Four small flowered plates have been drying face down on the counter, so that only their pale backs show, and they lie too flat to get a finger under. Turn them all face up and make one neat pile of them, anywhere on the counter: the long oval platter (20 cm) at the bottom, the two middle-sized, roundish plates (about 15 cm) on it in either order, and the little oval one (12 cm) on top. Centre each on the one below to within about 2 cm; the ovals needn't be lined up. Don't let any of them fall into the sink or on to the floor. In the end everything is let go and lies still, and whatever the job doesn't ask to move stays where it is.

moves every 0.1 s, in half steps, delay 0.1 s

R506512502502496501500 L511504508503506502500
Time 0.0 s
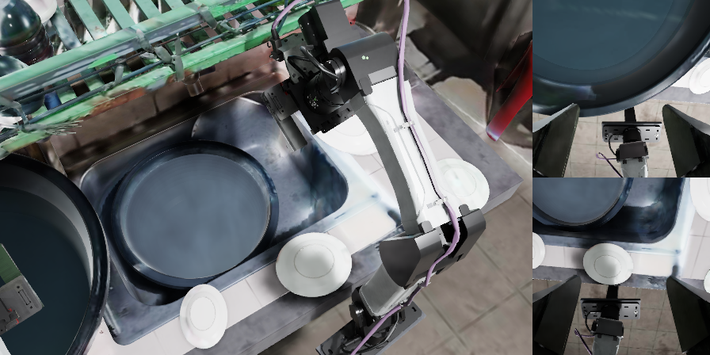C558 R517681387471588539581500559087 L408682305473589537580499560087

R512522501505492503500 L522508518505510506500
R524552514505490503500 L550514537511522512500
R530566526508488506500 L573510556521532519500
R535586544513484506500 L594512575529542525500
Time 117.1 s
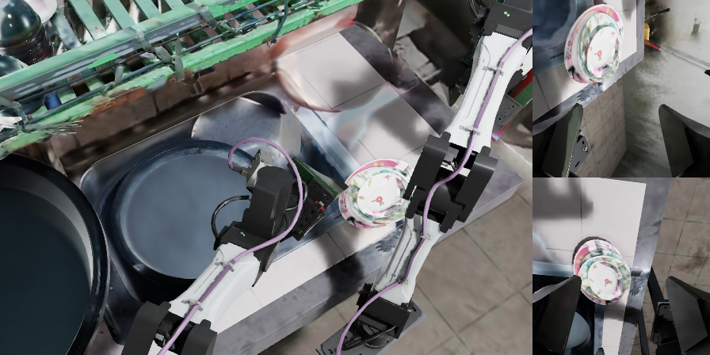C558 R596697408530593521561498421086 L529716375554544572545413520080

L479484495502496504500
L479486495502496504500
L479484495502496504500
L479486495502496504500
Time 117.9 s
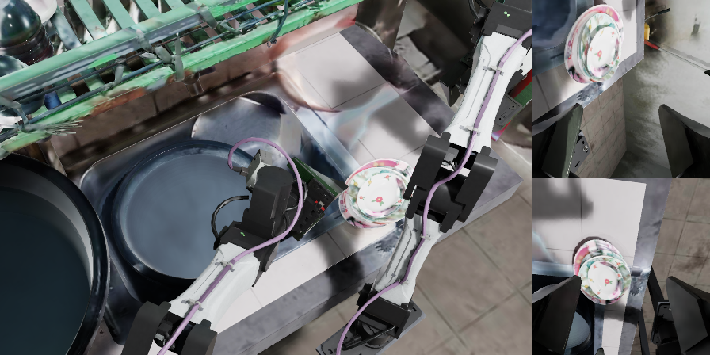C558 R596697408530593521561498421086 L529716375554544572545413520080

L479484495502496504500
L479484495502496504500
L479484495502496504500
done
